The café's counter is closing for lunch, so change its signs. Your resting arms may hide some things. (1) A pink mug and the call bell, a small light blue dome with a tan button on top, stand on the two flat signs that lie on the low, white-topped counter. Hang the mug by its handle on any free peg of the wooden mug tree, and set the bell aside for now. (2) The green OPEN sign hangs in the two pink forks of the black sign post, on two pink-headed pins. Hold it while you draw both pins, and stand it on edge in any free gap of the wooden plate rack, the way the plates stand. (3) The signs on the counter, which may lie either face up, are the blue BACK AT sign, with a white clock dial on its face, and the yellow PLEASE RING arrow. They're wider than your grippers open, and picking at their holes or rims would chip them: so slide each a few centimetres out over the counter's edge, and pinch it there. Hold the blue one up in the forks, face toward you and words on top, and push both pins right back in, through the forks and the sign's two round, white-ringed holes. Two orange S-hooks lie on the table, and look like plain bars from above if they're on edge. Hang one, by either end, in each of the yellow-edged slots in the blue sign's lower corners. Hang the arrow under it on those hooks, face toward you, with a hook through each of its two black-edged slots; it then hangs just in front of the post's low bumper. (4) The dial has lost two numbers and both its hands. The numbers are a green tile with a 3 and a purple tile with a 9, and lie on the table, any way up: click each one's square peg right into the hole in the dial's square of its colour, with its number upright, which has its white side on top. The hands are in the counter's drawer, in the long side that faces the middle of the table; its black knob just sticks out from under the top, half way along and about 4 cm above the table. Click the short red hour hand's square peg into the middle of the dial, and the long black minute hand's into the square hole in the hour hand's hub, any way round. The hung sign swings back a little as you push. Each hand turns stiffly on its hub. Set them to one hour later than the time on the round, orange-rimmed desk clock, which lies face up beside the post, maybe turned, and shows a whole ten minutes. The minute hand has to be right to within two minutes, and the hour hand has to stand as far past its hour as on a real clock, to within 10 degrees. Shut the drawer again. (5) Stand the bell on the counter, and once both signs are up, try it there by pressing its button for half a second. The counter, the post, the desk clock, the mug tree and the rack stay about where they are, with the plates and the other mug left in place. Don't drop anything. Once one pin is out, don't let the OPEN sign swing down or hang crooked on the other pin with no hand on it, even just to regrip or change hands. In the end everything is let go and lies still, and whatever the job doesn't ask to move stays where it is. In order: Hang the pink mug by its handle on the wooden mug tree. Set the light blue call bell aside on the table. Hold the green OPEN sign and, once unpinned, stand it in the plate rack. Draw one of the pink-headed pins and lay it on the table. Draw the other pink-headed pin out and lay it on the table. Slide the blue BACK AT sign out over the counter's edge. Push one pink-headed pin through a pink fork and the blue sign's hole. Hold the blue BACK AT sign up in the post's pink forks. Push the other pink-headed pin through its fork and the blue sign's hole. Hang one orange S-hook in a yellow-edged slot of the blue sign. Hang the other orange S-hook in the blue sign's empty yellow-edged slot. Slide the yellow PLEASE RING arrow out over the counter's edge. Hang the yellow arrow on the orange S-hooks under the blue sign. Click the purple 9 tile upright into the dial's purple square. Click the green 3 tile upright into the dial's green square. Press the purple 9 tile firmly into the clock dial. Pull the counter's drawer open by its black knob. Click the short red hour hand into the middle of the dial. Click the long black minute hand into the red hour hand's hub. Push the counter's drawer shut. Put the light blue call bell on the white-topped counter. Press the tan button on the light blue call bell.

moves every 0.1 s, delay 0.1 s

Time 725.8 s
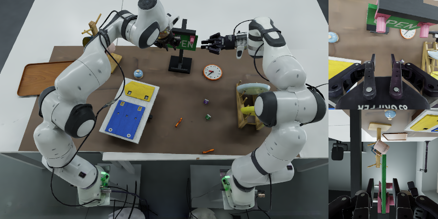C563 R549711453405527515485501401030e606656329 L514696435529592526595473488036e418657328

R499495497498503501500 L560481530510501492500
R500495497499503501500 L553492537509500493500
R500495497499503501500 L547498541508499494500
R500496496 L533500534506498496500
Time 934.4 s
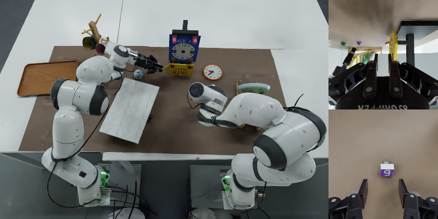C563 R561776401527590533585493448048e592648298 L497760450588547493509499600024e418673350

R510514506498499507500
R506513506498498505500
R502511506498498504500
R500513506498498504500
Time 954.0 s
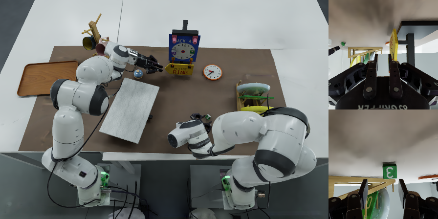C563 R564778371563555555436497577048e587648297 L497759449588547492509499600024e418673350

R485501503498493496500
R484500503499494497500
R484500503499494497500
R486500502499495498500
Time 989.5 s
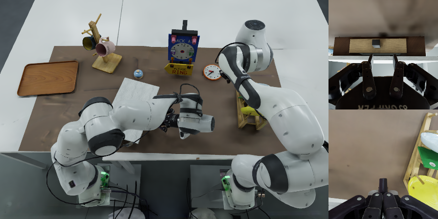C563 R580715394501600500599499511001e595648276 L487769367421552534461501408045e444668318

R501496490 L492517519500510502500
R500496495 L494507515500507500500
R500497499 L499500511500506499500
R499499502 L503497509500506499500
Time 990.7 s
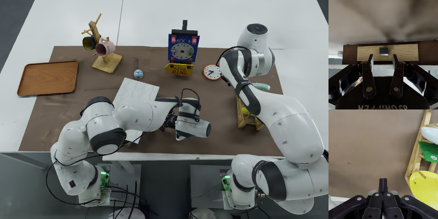C563 R580715391501600501600499509001e594649271 L485774372424550542451499413045e444669319

R499499503
R499499503
R499499502 L501501500
L501501500
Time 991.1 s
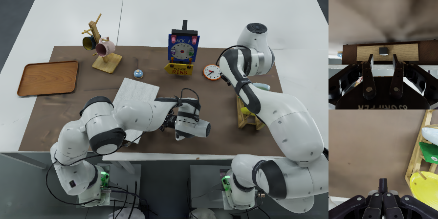C563 R580715391500600500600500510001e594649272 L485774372424550542451499413045e444669319

L501501500
L501501500
L501501500
L501501500
L501501500
L501501500
L501501500
L501501500
L501501500
L494506503
L486511507
L483513509
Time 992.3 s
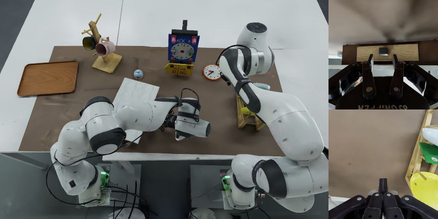C563 R580715392500600500600500510001e594649273 L485774373424550542451499413045e444669320

L480513510
L483510508
L486507506
L491503503
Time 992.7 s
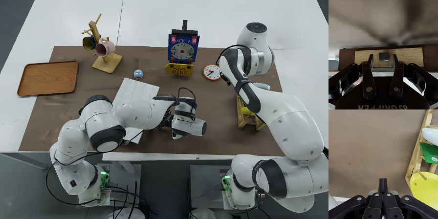C563 R580715392500600500600500510001e594649273 L480779376424550541451497413045e443669321

L494500502
L496499501
L496498501
L496498501502500499460
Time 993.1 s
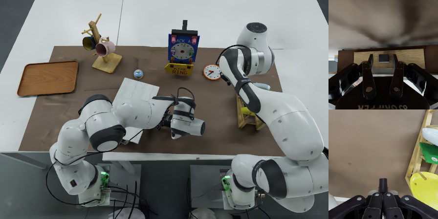C563 R580715392500600500600500510001e594649273 L479779376424550541451497413045e443669322

L496498501502500499460
L496498500502500499460
L497498501502500499473
L497497501502500499476
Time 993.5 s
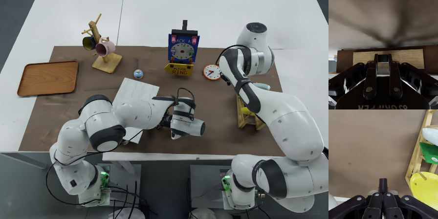C563 R579715392500600500600500510001e594649273 L479779375424550541451498413024e443669322

L497497501502500499476
L497497501502500499476
L497497501
L497497501
L497497501
L497497501
L510497497
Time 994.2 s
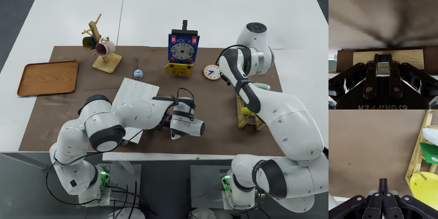C563 R579715392500600500599500510001e594649273 L479779375424550542451499413024e443668321

L523497494
L536497490
L549497486
L558497483
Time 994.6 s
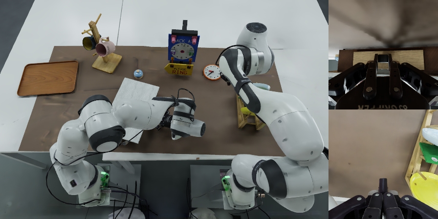C563 R580715392500600500599499510001e594649273 L483779374425550543450501413025e445670321

L560497482
L549497486499498502490
L544497487498497502490
L539497489498497502490
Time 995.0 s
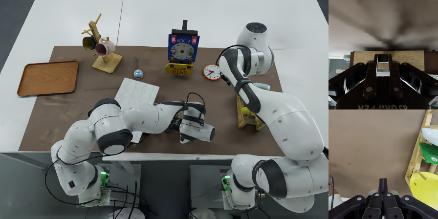C563 R580715392501600500599499510001e594649273 L494779371426550545449502414025e451675320

L536497490498497502490
L533496491497497502490
L530496492497497501490
L526496493497497501490
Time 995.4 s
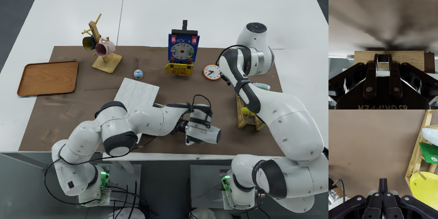C563 R580715392501600500599499510001e594649272 L500780369426549545449503414025e454679320

L521496494497497502490
L520496494497497502490
L520496494497497502490
L520496494496498502490
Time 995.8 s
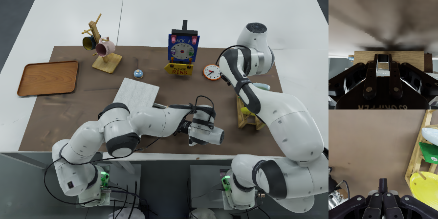C563 R580715391501600500600499510001e594649272 L504780368426549545449503414025e456682320

L520496494496498502490
L518496495496498502490
L515496496496498502490
L513496496496498502490
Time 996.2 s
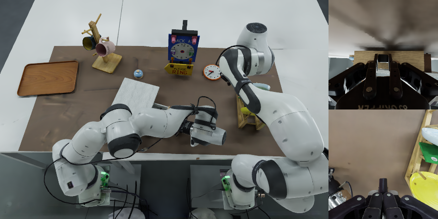C563 R580715391501600500600499510001e594649272 L506780367426549545449503414025e458683319

L512496497496498502490
L511496497496498502490
L511496497496498502490
L510496497496498502490
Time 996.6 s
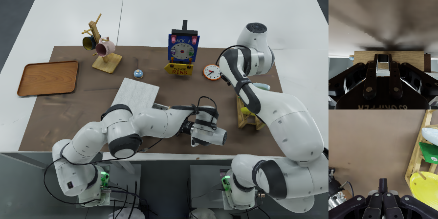C563 R580715391501600500600499510001e594649272 L506780367425549545450503413025e459684319

L510496497496498501490
L509496498497499499490
L508496498
L505496499
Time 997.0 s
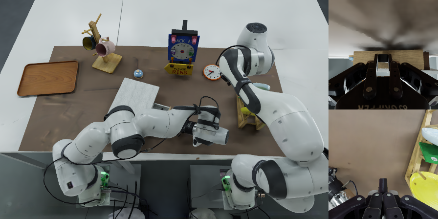C563 R580715391501600500600499510001e594649272 L508780366424549543451499413024e460687320

L502496500
L502496500
L502496500
L502496500
L498496501
L493496503
L493496503501500499521
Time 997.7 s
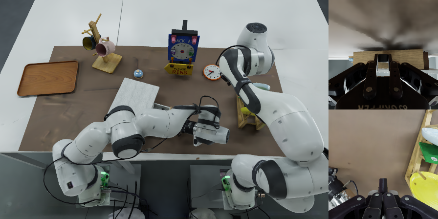C563 R580715391501600500600499510001e594649272 L508780366424549542451499413024e460687320

L493496503501500499521
L493496503501500499521
L493497503501500499512
L492501502
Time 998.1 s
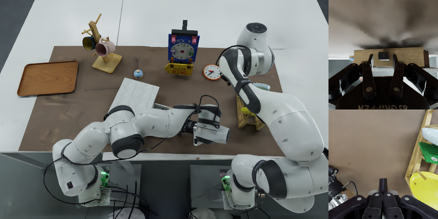C563 R580715391501600500600499510001e594649272 L509778366424549542451499413045e460686320

L491505501
L491507500
L493506500
L497504499
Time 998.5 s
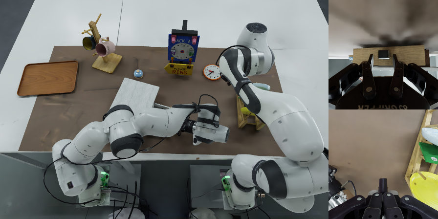C563 R580715391501600500600499510001e594649272 L507778367423549542451498413045e459685320

hold
hold
R497499501503494500500 L511493495
R494499501506489501500 L521487490
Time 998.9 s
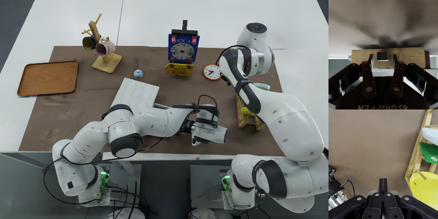C563 R580715391501600500599499511001e594649272 L506778367424549542451499413045e459685320

R491499502508485501500 L523480489499500496500
R491499500509483501500 L523474490497501493500
R488499499511479501500 L509467498493502486500
R487499499513476502500 L495462506489503480500
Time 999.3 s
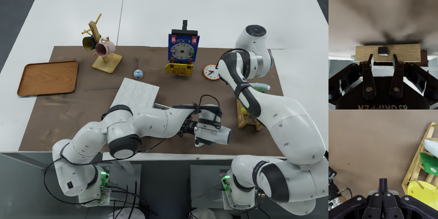C563 R577714393500600509596498529001e596650268 L512773364429555543449502414045e454679319

R483499500516470502500 L480458514486505475500
R480499499518465503500 L466453519484507472500
R477499499519462504540 L460456518486508473500
R475499498519461504540 L459461513487508474500
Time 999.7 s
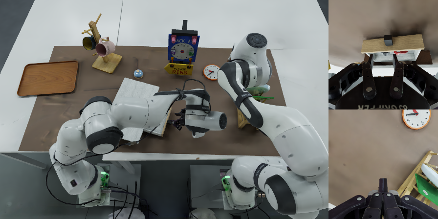C563 R572713395494597524580490559001e599651262 L510761369450579536447504415045e437664317

R475499498520460505540 L463473504490508477483
R475499498520460505535 L469484496491508480483
R475499498519460505522 L472497487491508480485
R475498497519460504510 L474504482490508479500
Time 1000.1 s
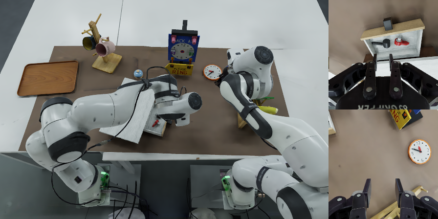C563 R565713396478590537548477584047e608654256 L500754370473592528444509418028e415651306

R474497498519459504500 L473511480489509477500
R473497498519459504500 L470513481489509476500
R473496499519459505500 L472521484491508478500
R473496499519460505500 L476528486494507482500
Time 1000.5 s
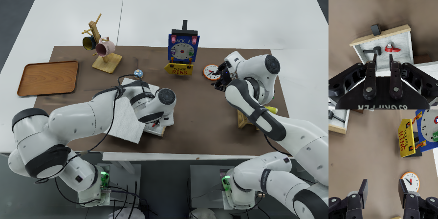C563 R559713397460582541509459591048e620655257 L492760365497599517442512419028e403647296

R473495499519460505500 L486531488496506487500
R473495499519460505500 L495531488496506490500
R473494499519460505500 L503518491497506494500
R473493500518461504500 L508506496498506496500
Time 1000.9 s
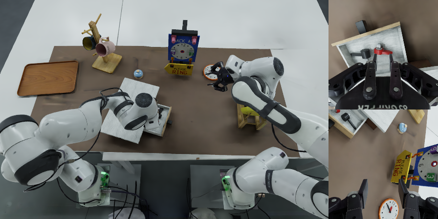C563 R552713397441573535472442576048e632655265 L485771362509599513443516420028e398647292

R475492502516465504500 L511498499499505498500
R477489503514469504500 L513494500499505499500
R481489503511474503500 L513494500499505499500
R483490504509477503500 L513494500499504499500
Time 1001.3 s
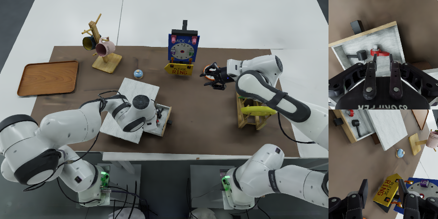C563 R547713397431567525452431554048e640656273 L485772362510599513442516420028e398647292

R485491505508481502500 L512494501499504499500
R486492506507483502500 L510495503
R489493507504489501500e501498522 L506498503
R492494508501494501500e498497517 L503501502
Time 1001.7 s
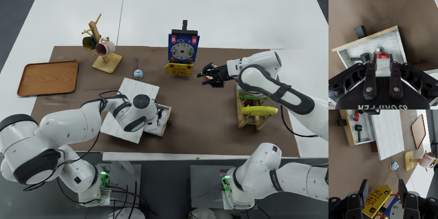C563 R543712397425564517444425536048e644657279 L487770362512598513439518422028e398647293

R495495508 L501503500
R498496507 L500503499
R499496506 L500503499
R500496506
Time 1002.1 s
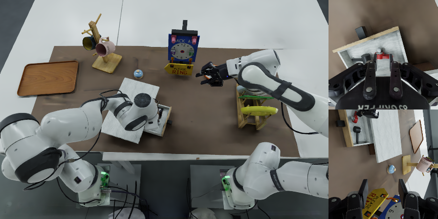C563 R542711397423563515444424534048e646658282 L488770362511599512439516422028e399647294

R500497506
R499500506
R499502505
R499503503
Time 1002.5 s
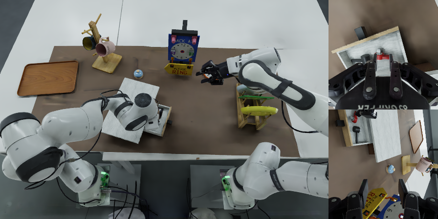C563 R542710398424563514443425533048e645657283 L488771362511599512439516422028e399647294

hold
hold
R500498498
R500497498
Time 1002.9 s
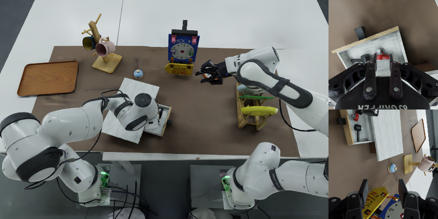C563 R542711399425564514443425534048e643656283 L488771362511599512439516422028e399647294

R500497498
R500498498
R500498498
R500498498
R501499498
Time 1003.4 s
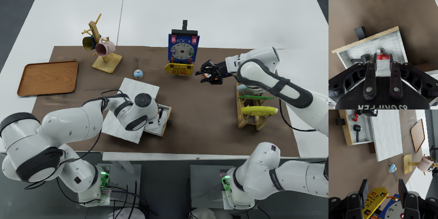C563 R542711399425564514443425534048e643656283 L488771362511599512439516422028e399647294

R501499498
R501499498
R501499498
R501499498
R501499498
R501499498
R501499498 L503503501500500505500
R501499498 L507508501499501511500
R501499498 L512513504499502516500
R500500498 L517517508499502519500
R500501498 L518519511499502516500
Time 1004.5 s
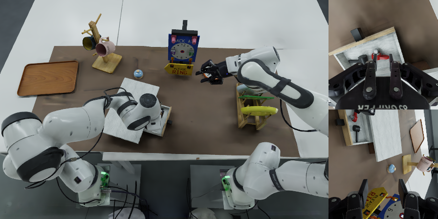C563 R542710399424564514444425534048e644656283 L488770360502599511437510423028e401647295

R500502499 L515523514499501512500
R500502499 L511524515500501509500
L506522514501501507500
L503519512501500506500
